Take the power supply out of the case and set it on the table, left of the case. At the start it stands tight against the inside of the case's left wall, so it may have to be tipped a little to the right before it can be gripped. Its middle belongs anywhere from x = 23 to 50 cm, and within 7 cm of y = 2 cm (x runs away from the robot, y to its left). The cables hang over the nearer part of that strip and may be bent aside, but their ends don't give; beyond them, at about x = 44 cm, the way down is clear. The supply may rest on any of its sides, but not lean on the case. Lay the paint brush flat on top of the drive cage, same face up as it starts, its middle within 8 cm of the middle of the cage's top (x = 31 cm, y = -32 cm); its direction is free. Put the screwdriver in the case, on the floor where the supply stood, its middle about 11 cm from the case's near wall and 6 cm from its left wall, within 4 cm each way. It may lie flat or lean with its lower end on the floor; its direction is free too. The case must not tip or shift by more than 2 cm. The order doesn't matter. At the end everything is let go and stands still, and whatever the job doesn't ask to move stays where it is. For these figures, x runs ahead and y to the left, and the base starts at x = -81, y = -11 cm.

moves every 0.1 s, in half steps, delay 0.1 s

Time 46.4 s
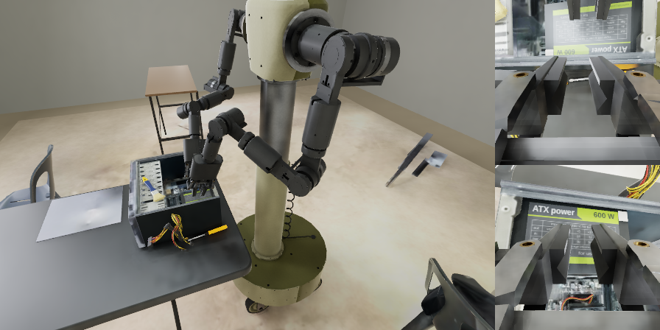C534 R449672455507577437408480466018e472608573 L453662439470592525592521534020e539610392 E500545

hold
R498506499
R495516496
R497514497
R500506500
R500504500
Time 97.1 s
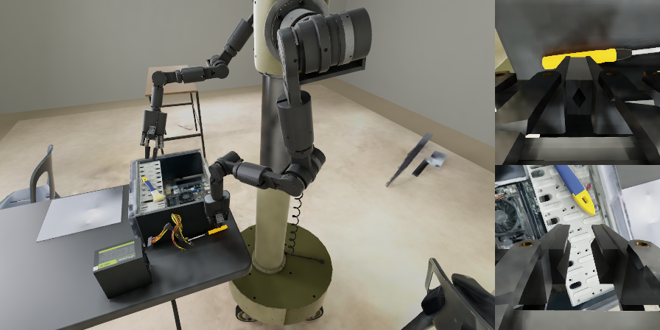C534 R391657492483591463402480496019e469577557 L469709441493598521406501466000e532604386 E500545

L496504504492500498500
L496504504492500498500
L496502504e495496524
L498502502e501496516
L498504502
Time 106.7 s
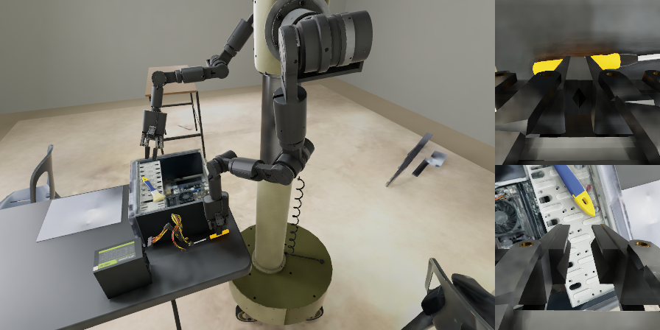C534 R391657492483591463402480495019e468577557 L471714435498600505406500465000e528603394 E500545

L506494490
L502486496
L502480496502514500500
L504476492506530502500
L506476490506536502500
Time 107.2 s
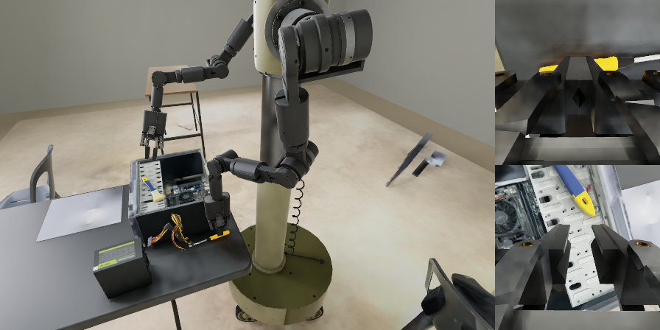C534 R391657492483591463402480495019e468577557 L472710432499600507403500476000e530604390 E500545

L504474492506536500500
L502484494504534502514e486502451
L502496498502532506507e486500455
L500498498500534508509
L500496498500532508500
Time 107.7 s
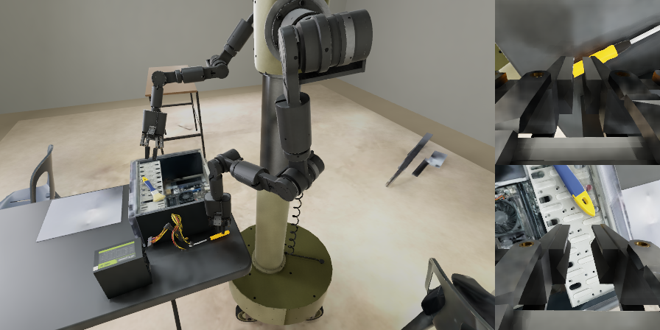C534 R391657492483591463402480495019e468577557 L474707431498599510400497509007e529604379 E500545

L500496500500532508506
L500498500500534506506
L500496498502534506510
L500496498502532508507
L500498498500532508509
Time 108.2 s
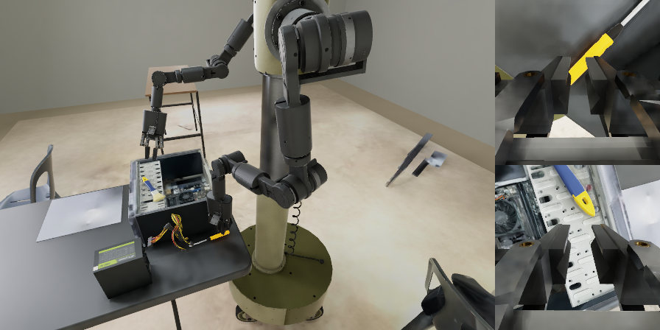C534 R391657492483591463402480495019e468577557 L474706431495599512409490540016e527604373 E500545

L500498498500534506506e502500490
L500496500500532506509e508500494
L500496502500530508507
L500498500500534508510
L500498498500534506507
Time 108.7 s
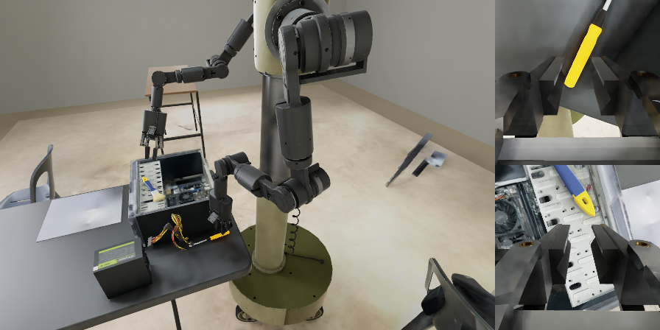C534 R391657492483591463402480495019e468577557 L473705431492599515427484566027e527604368 E500545

L500496498500532506509e510500494
L500496500502532508506e520502499
L502498500502532506509
L502496500500532506507
L500498498500518504505e506500498
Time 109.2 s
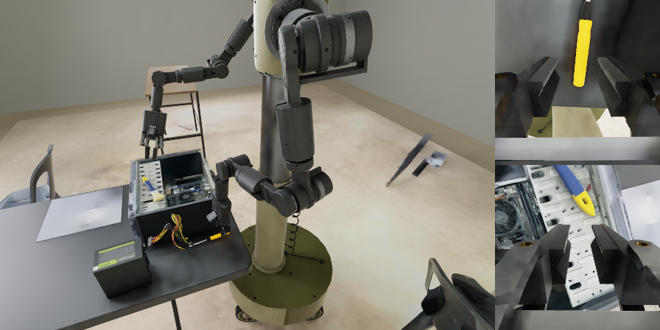C534 R391657492483591463402480496019e468577557 L474704431491598518452480586038e527603365 E500545

Le514502507
hold
hold
hold
L498508504500500500496
L496518506
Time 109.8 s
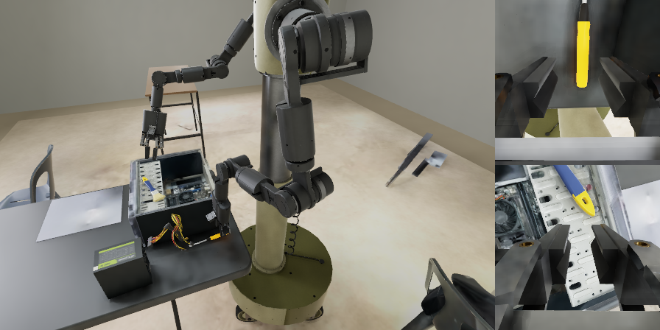C534 R391657492483591463402480496019e468577557 L473705432491598518454480587038e528603366 E500545

L498512504
L496508506500502500494e515504525
L496514506500502500494e517504529
L500512506
L498512506500500500495
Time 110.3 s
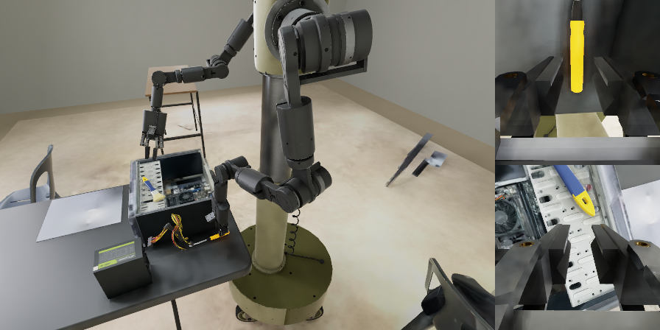C534 R391657492483591463402480496019e468577557 L472708433491598518455480587027e529604370 E500545

L498512506500502502495
L496512506
L498508502
L498506502e505502514
L498508502e507502516
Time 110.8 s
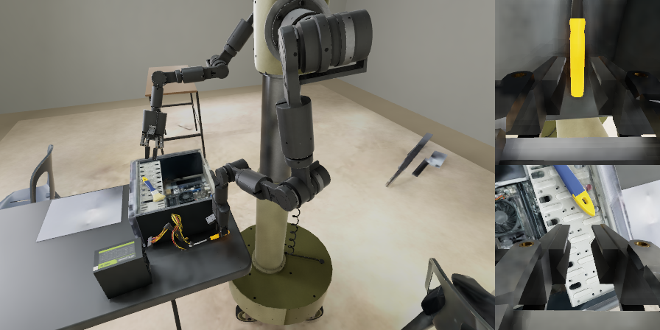C534 R391657492483591463402480496019e468577557 L471711434490598518456479587022e529604372 E500545

L500510504
L500508502
L498506502
L498506500
L498506500
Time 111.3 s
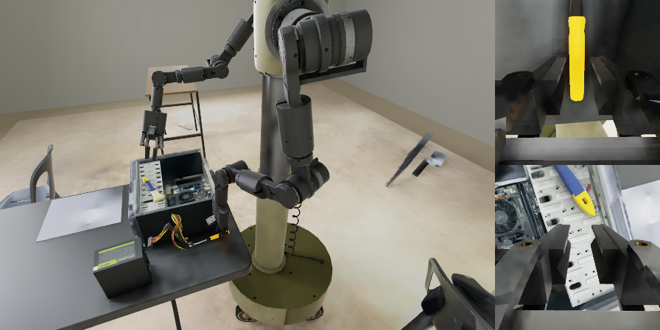C534 R391657492483591463402480496019e468577557 L472713434491598518456479587022e529604374 E500545

L498508502
L500506502
L500506502
L498504500
L498504500
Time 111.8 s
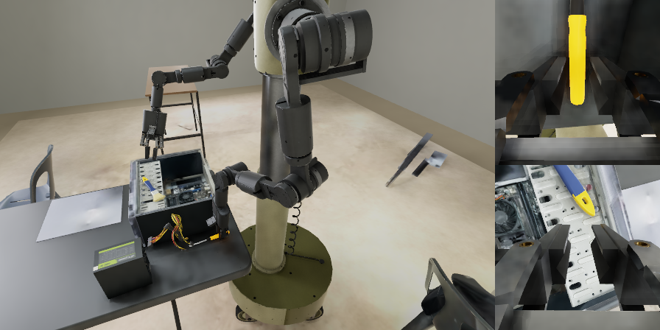C534 R391657492483591463402480496019e468577557 L472715435491598518456479587022e528604374 E500545

L498506502
L498506502
L498506502
hold
hold
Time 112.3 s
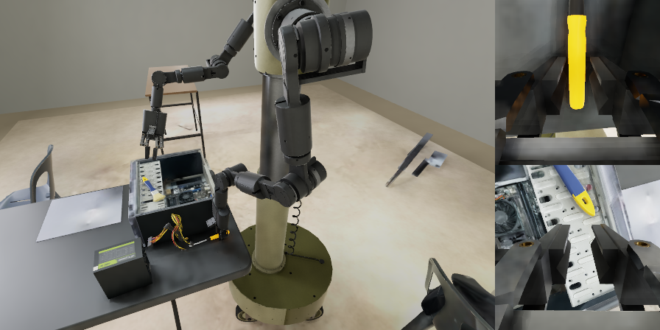C534 R391657492483591463402480495019e468577557 L472717435491598518456479587022e528604375 E500545

hold
hold
L500500500500500500479
L500500500500500500479
L498500500500500500487
L500498500500500500487
